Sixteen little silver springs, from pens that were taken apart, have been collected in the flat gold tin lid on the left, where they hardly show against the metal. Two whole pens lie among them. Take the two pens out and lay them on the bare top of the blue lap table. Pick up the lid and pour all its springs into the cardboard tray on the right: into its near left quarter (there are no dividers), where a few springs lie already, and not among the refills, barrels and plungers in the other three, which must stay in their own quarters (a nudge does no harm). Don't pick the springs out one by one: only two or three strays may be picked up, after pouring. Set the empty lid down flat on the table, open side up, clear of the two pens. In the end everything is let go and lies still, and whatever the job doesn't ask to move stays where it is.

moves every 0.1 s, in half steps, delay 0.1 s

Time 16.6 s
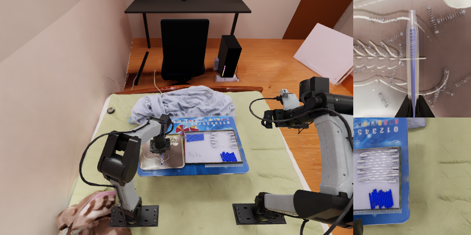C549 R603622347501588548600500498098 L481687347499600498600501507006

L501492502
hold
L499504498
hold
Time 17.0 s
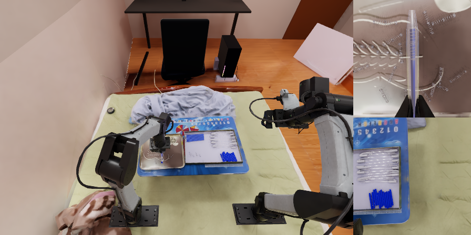C549 R603622347501588548600500498098 L481685348500600500600500507006

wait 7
L496502518500520502495
L493502537501538502495
L489500575503572503495
L481502607505600505495
L476502622506622508495
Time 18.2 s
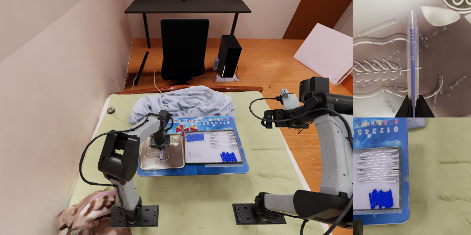C549 R603622347501588548600500498098 L481684354500600502599500489006

L473504623506636510495
L472504621505642514495
L472506621503646513495
L471508616503646513495
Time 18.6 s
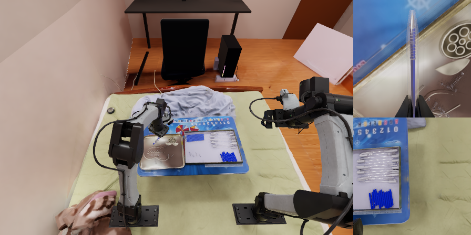C549 R603622347501588548600500498098 L477684375501600508577504436006

L472512611501646513495
L477540573491620510495
L483568539484594508495
L490584500476562507495
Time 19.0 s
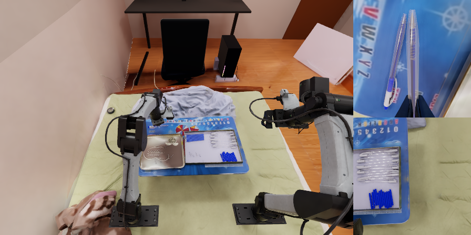C549 R603622347501588548600500498098 L472685394501599512526511404006

L495582485474538504495
L499552485483522502495
L501526494490512500495
L502510499496508499495
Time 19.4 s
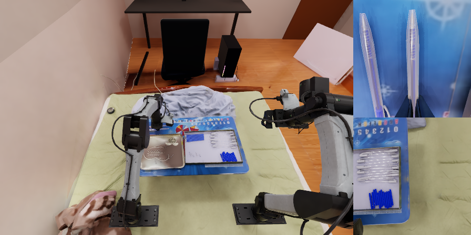C549 R603622347501588548600500498098 L471695393499600502507502400006

L502508500496506499495
L500512498496506499519
L500512498496504499519
L500514498496504499515
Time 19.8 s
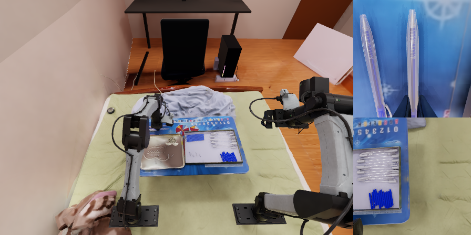C549 R603622347501588548600500498098 L471695393499600502505502400016

L500512498
L500508498
hold
hold
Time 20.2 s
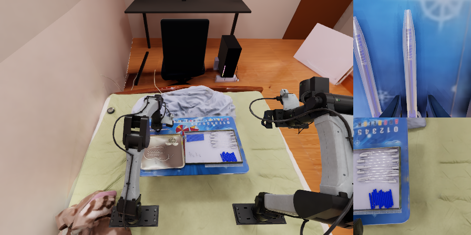C549 R603622347501588548600500498098 L472697393499600500504500400024

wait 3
L501470504506498499500
L502442511513498499500
L502396517521500497500
L504352526532500495500
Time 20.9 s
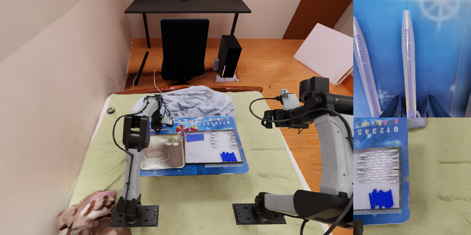C549 R603622347501588548600500498098 L472696393500600500504500400024

L513330513533500473500
L521330497530500452500
L529386466513502425500
L536448443497506407500
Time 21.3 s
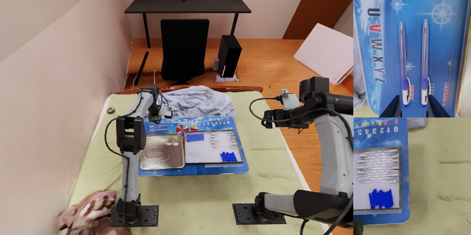C549 R603622347501588548600500498098 L473675395513598513506513401024

L548514433487512398500
L561544440490514393500
L563540457499514407500
L557526476508510422500
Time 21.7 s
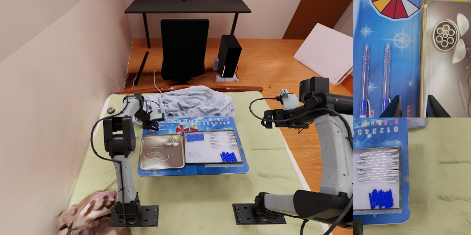C549 R603622347501588548600500498098 L474680383555583502509496401024

L543506500514508448500
L532498505512506468500
L521492507510504482500
L516492504507502489500
